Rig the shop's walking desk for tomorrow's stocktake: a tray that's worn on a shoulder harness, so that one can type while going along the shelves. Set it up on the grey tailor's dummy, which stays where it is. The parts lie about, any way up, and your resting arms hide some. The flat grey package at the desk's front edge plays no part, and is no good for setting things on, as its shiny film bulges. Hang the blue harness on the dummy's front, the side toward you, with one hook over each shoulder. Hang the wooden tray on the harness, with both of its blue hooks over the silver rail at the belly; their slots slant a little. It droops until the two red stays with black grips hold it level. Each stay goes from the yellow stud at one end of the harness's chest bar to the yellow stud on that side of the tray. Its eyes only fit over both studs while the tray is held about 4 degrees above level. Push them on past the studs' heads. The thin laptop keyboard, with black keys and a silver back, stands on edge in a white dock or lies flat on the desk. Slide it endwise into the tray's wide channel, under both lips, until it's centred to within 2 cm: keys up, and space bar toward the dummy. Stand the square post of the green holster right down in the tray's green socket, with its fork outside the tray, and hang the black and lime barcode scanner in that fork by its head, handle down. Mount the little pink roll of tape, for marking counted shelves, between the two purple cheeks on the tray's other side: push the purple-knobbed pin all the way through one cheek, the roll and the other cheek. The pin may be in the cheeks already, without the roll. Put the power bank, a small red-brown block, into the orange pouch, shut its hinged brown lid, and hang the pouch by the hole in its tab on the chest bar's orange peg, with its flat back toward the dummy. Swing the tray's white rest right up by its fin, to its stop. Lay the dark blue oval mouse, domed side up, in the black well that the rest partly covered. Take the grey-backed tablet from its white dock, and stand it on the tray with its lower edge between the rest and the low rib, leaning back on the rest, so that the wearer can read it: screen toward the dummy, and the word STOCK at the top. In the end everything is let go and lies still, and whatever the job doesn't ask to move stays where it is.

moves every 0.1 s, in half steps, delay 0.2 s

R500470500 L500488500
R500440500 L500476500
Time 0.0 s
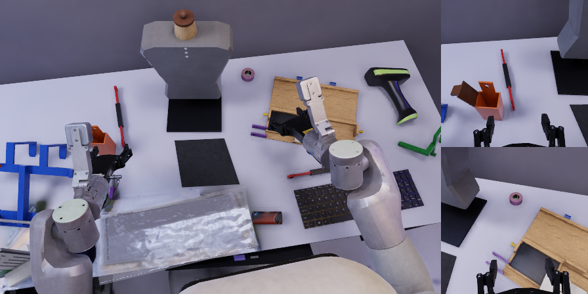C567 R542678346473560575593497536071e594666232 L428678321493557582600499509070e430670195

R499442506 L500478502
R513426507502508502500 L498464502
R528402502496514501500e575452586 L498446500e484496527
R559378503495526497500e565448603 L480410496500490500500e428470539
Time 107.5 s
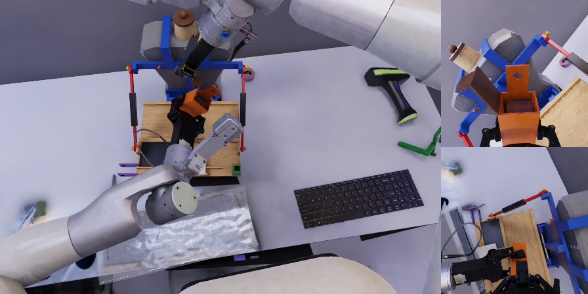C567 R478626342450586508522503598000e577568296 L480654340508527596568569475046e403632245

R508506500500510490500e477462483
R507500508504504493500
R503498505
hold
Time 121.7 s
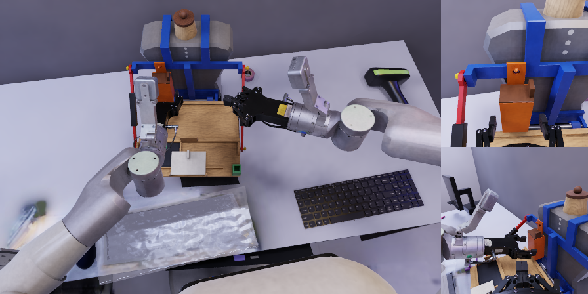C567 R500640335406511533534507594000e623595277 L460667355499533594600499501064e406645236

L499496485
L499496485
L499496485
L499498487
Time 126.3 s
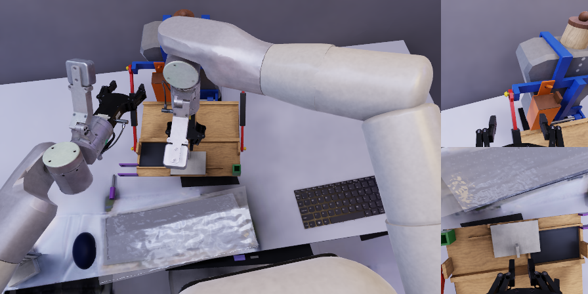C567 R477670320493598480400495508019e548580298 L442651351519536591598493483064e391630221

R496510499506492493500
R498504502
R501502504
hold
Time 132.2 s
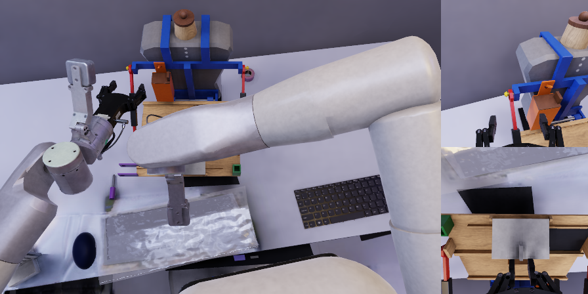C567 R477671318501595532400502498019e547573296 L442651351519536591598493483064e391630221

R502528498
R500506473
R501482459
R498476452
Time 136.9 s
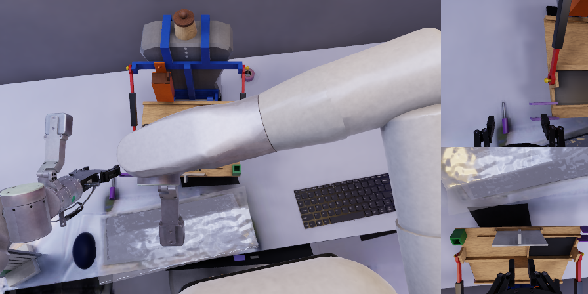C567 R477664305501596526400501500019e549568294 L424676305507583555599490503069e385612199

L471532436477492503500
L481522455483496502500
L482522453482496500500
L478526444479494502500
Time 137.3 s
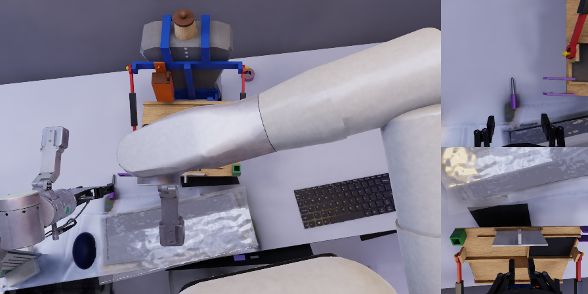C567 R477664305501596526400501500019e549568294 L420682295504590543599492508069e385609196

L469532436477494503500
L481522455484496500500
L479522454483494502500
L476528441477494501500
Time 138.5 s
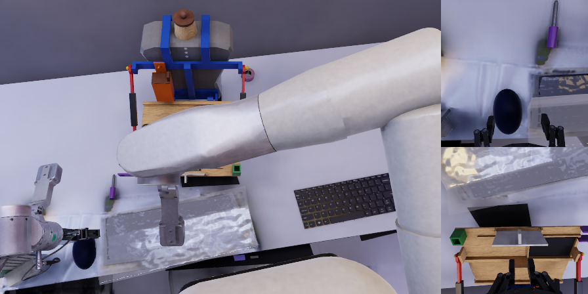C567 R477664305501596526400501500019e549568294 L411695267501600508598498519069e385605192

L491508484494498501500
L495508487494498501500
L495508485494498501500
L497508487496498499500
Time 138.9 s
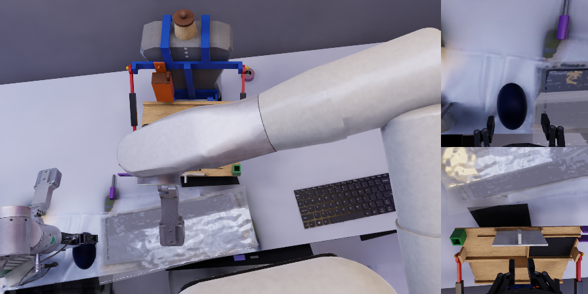C567 R477664305501596526400501500019e549568294 L409697264500600503598499521069e385605192

L498506489
L495502493
L497502495
L497502497
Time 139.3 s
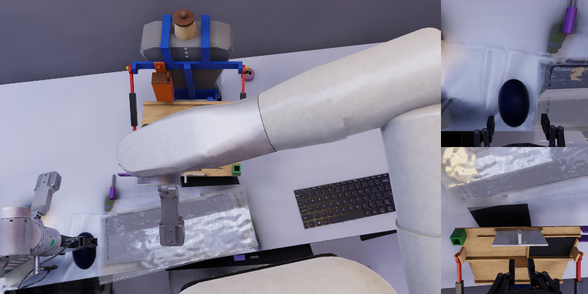C567 R477664305501596526400501500019e549568294 L409698262501600501598499522069e385605192

hold
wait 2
L497516495498502502500
L495534493
L501538494
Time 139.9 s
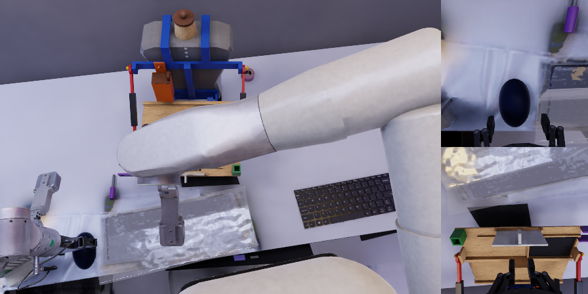C567 R477664305501596526400501500019e549568294 L408699262500600501598500521069e385605192

L501534496
L502532498
L504532499
L504518499498500498460
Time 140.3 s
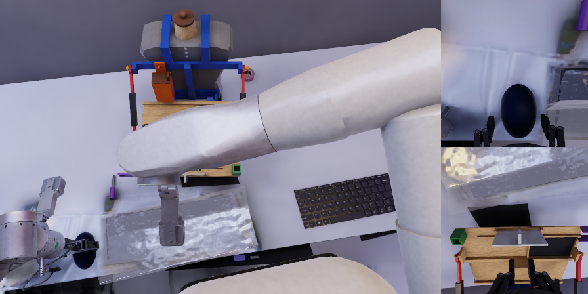C567 R477664305501596526400501500019e549568294 L407705261499600500598500521069e385607194

L502506498498500498460
L500500500500502500460
L500500500500502500460
L502500500500500500460
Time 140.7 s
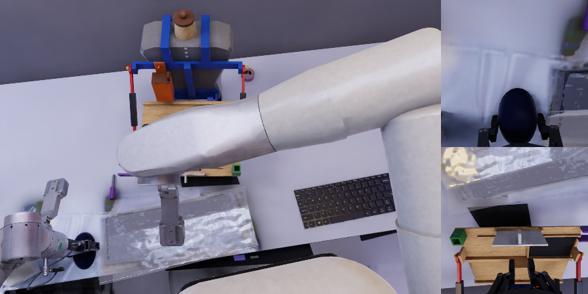C567 R477664305501596526400501500019e549568294 L408708261500600500598500521058e385609194

L502472500
L502444500
L495458505
L495484505
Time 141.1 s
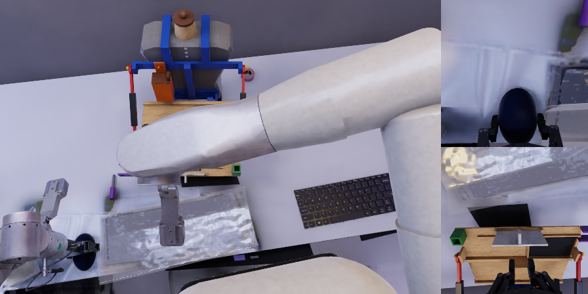C567 R477664305501596526400501500019e549568294 L408705260501600498598499521058e385608194

hold
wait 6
R507480479502498511500 L505498505500504500490
R512462456504498521500 L512494511502508500490
R514452444503498525500 L517494516504510499490
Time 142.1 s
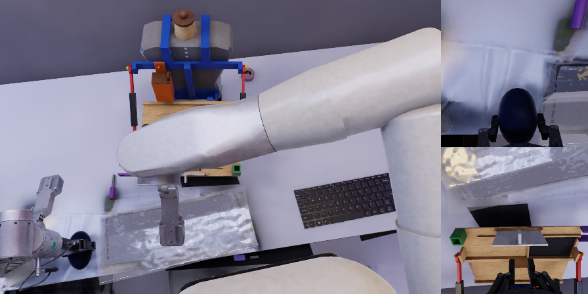C567 R477663304500596527400500500019e550567294 L408701261500600499598500520058e385606193

R510470465501498515500 L510496510502506498490
R505488487e508480490 L524492520506514499490
Re494482489 L538486533510526500490
L554484543511534498490
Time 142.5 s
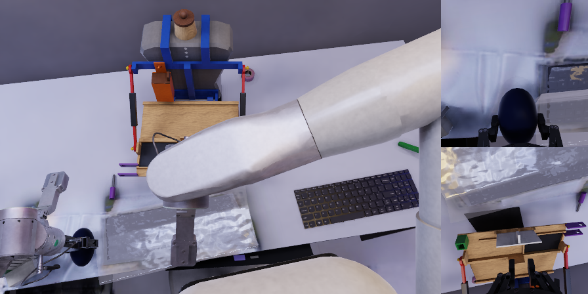C567 R479657297488595528401487500019e559563294 L410700263500600501599500514058e385607194

L557484547511536498490
R501504496 L544490534509522498490
R501504496 L542488534509522498490
L550484542508532500490
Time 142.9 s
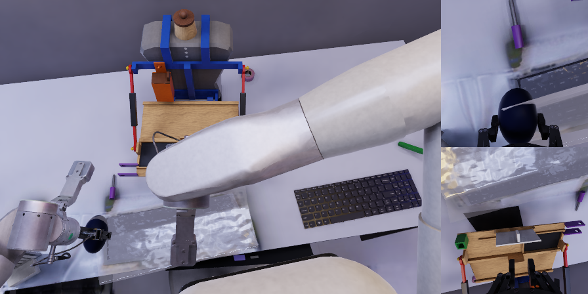C567 R479656297488595528401487499019e559561292 L419697271501600508600500492058e385612198

L542488532506524499490
Re495492495 L540484533506524499490
Re493490492 L547478539506534499490
L532478534506524501490
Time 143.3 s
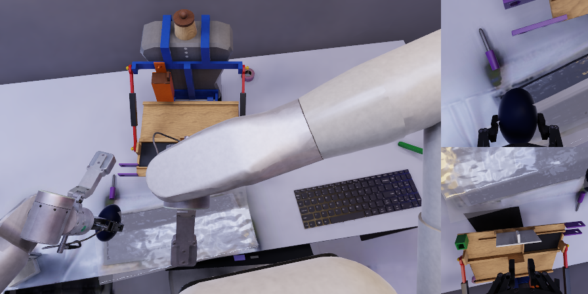C567 R479657297488595528401487499019e559561292 L427695277503599512597500474058e385616204

L525470534505524503490
L537468537503534503490
L537454547505540505490
L533450546503540505490
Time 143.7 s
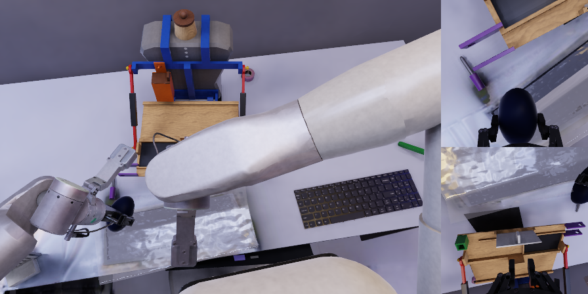C567 R479657297488595528401487499019e558560292 L435691283506599514589501455058e385608214

L529448545503540505490
L529450545503540507490
L528458547500538508490e533430563
L528466551498538508490e545420567
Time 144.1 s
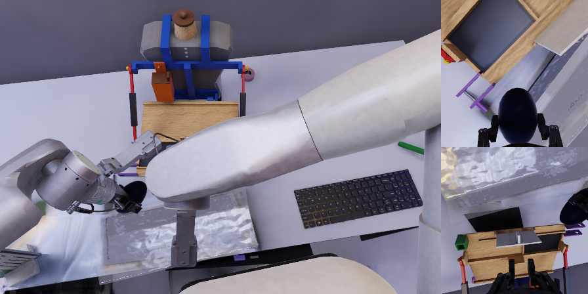C567 R479657297488595528401487499019e558560291 L442681291508599513572504430058e388595226

L522472558498540508490
L523478562498540508490
L524484560498538508490
L524488559496538507490
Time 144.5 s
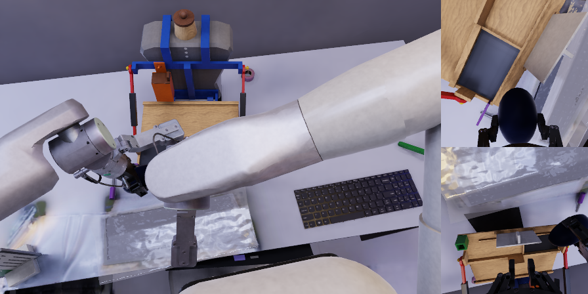C567 R479657297488595528401487499019e558560291 L449675301508599510548505413058e397581239

L513494536497522505490
L512496531499518504490
L515498532497524503490
L517498533497522505490
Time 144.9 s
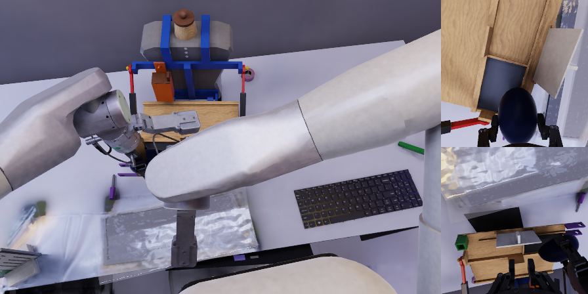C567 R479657297488595528401487499019e558560291 L453672311506600506528505404058e407575249

L510500519497514503490
L507504516498512502490e511514517
L507506516498512502490e508518518
L513506513498512502490
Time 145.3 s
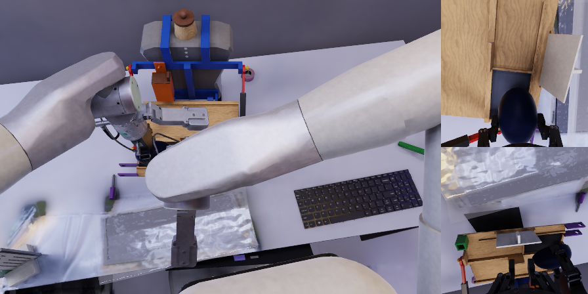C567 R479657297488595528401487499019e558560291 L456672316504600504514503401058e412574254

L512506513498512502490
L510506512498510502490
L506506511498510502490
L506506511498510502490
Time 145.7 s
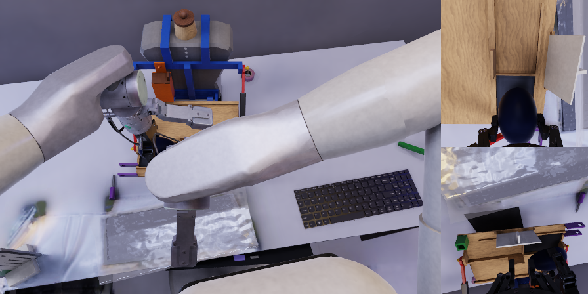C567 R479657297488595528401487499019e558560291 L457672319504600502506502400058e415575257

L503504507498506502490
L502504502
hold
hold
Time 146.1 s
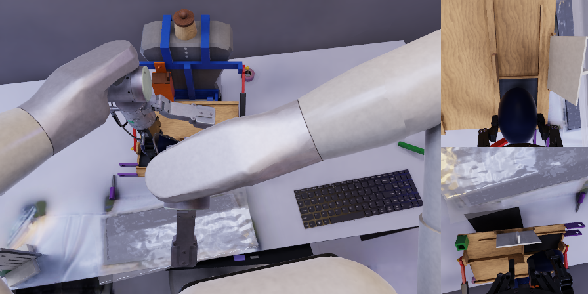C567 R479657297488595528401487499019e558560291 L459673321504600501501501400058e417576259

hold
L498506498
L497508497
L495514495501500504490
L491518494
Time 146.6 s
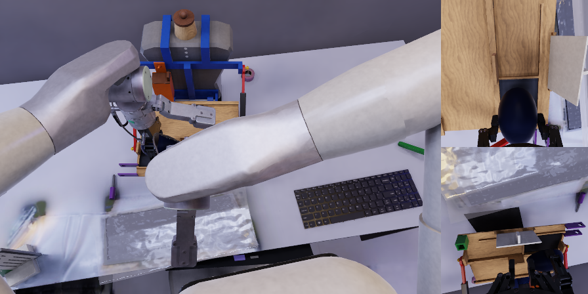C567 R479657297488595528401487499019e558560291 L458673321503600501501501400058e417576259

L493524492
L493526494500498502490
L495526495
L497516497
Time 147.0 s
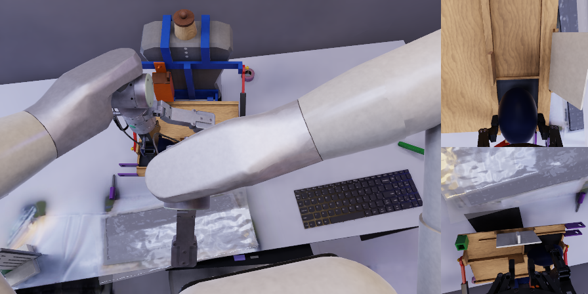C567 R479657297488595528401487499019e558560291 L457677320501600502501502400058e417577260

L498512498
L498514500
L498516500e493520503
L500516500e493522503
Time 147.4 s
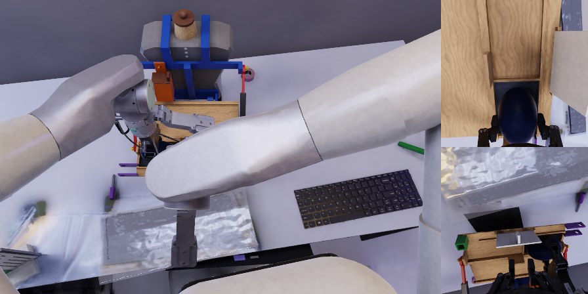C567 R479657297488595528401487499019e558560291 L457680320501600501501501400058e417579260

L502516498
L500510500
L500504502
hold
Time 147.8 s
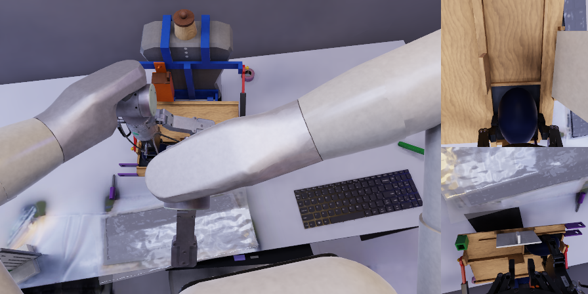C567 R479657297488595528401487499019e558560291 L457683319501600501501501400058e416582261

hold
hold
L500500502502500500514
L500500502502500500509
L500500498500500500507
